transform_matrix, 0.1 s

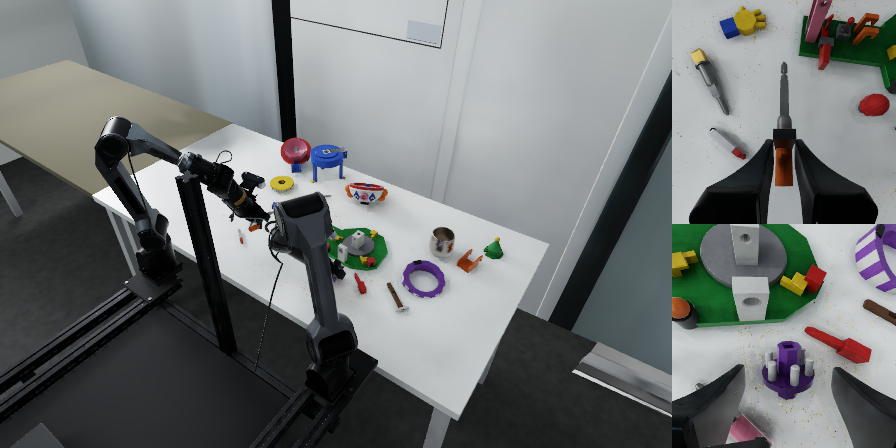R 268 -98 43, 56 -29 -78, -23 -95 20, 72. L 244 165 113, 45 0 -89, 6 -100 3, 17. Camera -458 -636 948, 63 45 -63, 59 -81 1
right matrix: 0.799 -0.227 0.557 0.268 -0.066 -0.953 -0.295 -0.098 0.598 0.198 -0.777 0.043; gripper: 0.072
left matrix: 0.889 0.060 0.454 0.244 0.066 -0.998 0.004 0.165 0.453 0.026 -0.891 0.113; gripper: 0.017

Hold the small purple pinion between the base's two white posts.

right matrix: 0.798 -0.227 0.558 0.273 -0.065 -0.954 -0.294 -0.100 0.599 0.198 -0.776 0.037; gripper: 0.073
left matrix: 0.889 0.060 0.454 0.244 0.065 -0.998 0.004 0.165 0.454 0.027 -0.891 0.113; gripper: 0.002
